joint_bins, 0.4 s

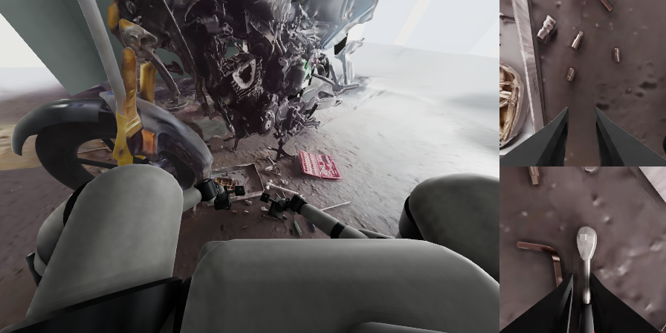R joints -1 27 -38 -93 -18 38 -37, 431 -59 17, 17 39 -91, 91 -42 -1, 19. L joints -10 56 -41 -122 -17 48 -53, 407 164 130, 6 -22 -97, -98 -22 -1, 28. Torso joints 16. Base. Camera 67 59 750, 70 0 -71, 0 -100 0

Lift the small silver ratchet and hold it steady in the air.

128 128 129 128 128 126 128 57 128 128 128 128 128 128 128 79 128 128 128 128
